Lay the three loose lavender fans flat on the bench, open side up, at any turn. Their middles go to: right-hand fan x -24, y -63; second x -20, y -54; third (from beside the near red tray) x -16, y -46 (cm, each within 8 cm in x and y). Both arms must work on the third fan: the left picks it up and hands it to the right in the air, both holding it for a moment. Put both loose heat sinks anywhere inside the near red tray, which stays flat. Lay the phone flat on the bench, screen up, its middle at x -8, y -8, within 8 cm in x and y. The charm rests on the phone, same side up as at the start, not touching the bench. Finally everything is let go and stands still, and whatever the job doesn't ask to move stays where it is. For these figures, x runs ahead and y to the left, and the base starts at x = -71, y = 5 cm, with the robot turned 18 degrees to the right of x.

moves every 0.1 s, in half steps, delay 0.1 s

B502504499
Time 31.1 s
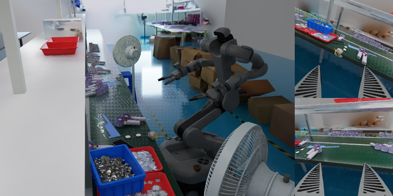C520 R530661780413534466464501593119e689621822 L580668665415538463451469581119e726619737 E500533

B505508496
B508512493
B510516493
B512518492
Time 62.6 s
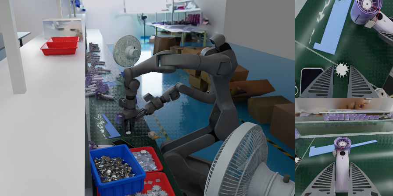C520 R472693668416554494492499600042e624658683 L472697624487598511575502566043e526560575 E500533

R496476500 L502484500
R496486500 L504494502
R496492502 L506498502
R496492502 L504500502
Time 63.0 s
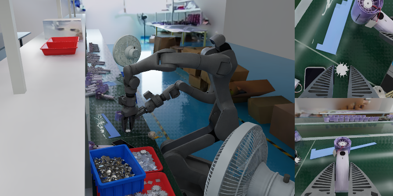C520 R472691668416554494492499600042e623658682 L472695624487598512575502566043e527559575 E500533

R496492502
R498494502
hold
hold
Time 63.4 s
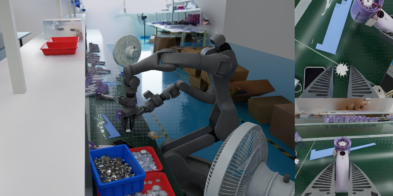C520 R472690668416553494492499600042e623658683 L472695624487598511575502566043e527558574 E500533

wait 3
R488502522500502500500 L504500478
R477502546500504500500 L511500456
R461504576500508498500 L513500422
R451506595500508498500 L515498404
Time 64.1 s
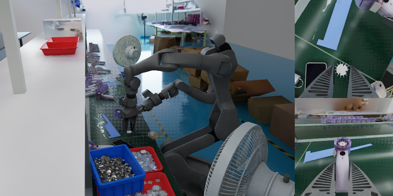C520 R468690678416553497496499600042e618660684 L475695616488599511575502566043e529557568 E500533

R441504609500510500500 L519498388
R439502613500510500500 L521496382
R437502613500510500500 L521496380
R435502615500510502500 L521494382e557506409
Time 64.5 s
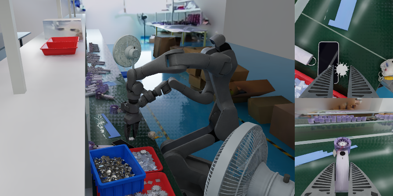C520 R456691702416554504504499600042e606662689 L480695593488599511575502566043e537556552 E500533

R435502615500510502500 L519494392e557512417
R435498617500510502500 L523500398
R433496617500510500500 L519502418
R433496619500510502500 L511498436
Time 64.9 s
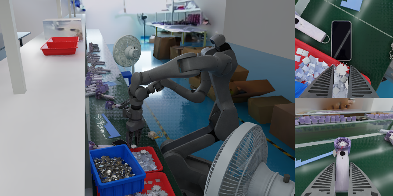C520 R444693726417554510512499599042e591662696 L484695573488599511575502566043e546557539 E500533

R433494619500510502500 L504504462
R433496619500510502500 L502512480
R433494621500510502500 L500518492
R433494623500512502500 L502522498
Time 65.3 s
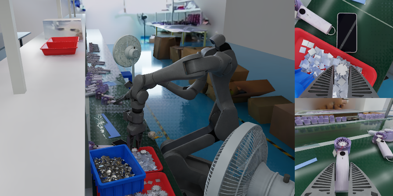C520 R432693750417554516519499598042e576658705 L485696567487599512575502567043e549558535 E500533

R437492617500512502500 L500516498
R439492609500510502500 L498508498
R451500589500508502500 L498504498
R461506574500506502500 L498504498
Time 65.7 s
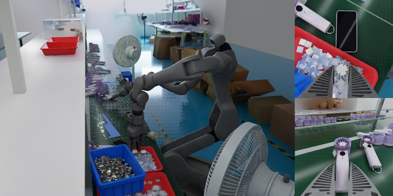C520 R421694771419554522526499597042e564652712 L485698567488599512575501567043e549558535 E500533

R478524542 L498504498
R490534522 L498502498
R498534508
R498526504
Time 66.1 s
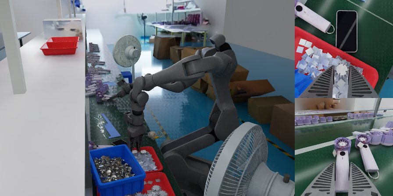C520 R418700777419554523527499596042e560649715 L485698567487599512575502567043e549559535 E500533

R498514502
R500504502
hold
hold
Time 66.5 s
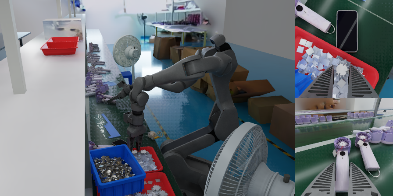C520 R418702777419553523527499596042e560649715 L485698567487599512575502566043e549559535 E500533

R500502500502500500517 L500500500500500500514
R500502500502500500517 L500500500500500500512
R500504500500500500511 L500500500500500500508
R502504500
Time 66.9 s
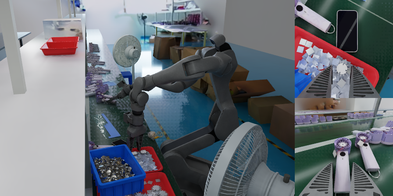C520 R418701777419553524527499596057e560649715 L485698567487599512575502567053e549559535 E500533

R502504500
hold
hold
R512482496 L498482502
R524464494 L494466502
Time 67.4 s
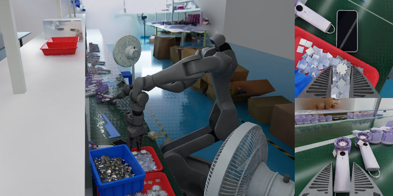C520 R418700777418553523527499596057e561650715 L485697567487598511575502566053e549558535 E500533

R538452488 L490468504502494502500
R544448480 L484476506502488506500
R540458464504490500500 L476486510504478512500
R537472452506478500500 L468492514506472516500
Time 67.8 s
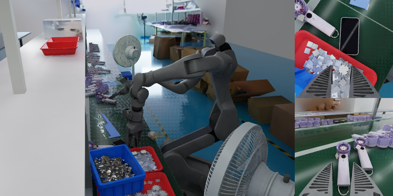C520 R425689773417552522525498597057e568653716 L480692569480597512569505573053e552558533 E500533

R537484434510468500507 L466500516508466518500
R537486426512462500507 L460504520510464520500
R537488416514456502507 L456504520510462522500
R537486414516456502505 L452504521510460524500
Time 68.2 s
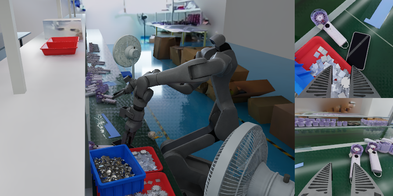C520 R432685757413550503499491600063e579656723 L470692572463592509547510588053e555562529 E500533

R541486404516452502507 L450504523510458526500
R541484398516450502505 L448504525510456526500
R543484400516450502507 L448504527512456524505
R543484396516450504506 L448504527512458524505e476546510
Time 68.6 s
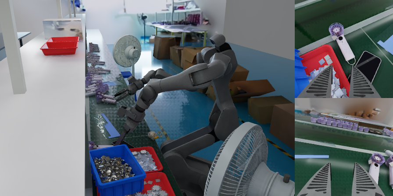C520 R439682737416549479466481592071e589654733 L458691577444583500515510598055e554568528 E500533

R541484398516450504507 L452506527510460524500e466548518
R541484396516448502505 L464518526510462520500
R539480398518448504507 L470514526508468516500
R539480400518450504506 L472510524508474514500
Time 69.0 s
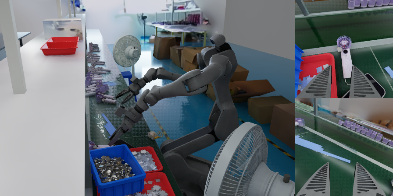C520 R448679715427551455436471571078e592650741 L446690580432572487486505599057e548576532 E500533

R537476400516450504507 L480508520506482510500
R535474400516448506505 L486508512504486508500
R533472402518448506507 L492504508502494504500
R533470404518448506506 L498504504e486488516
